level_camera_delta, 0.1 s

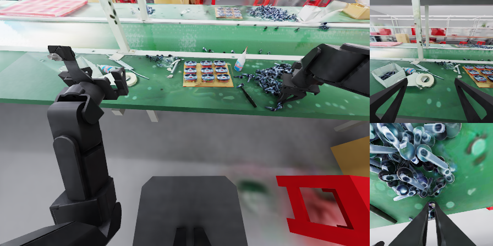R 379 354 308, 0 100 0, 94 0 -33, 12. L -238 226 312, 1 8 100, 100 0 -1, 99. Base. Camera 368, 0 87 50, 100 0 0

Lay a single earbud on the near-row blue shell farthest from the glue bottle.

R499494500499500501494 L500500500500500500499 B500500500
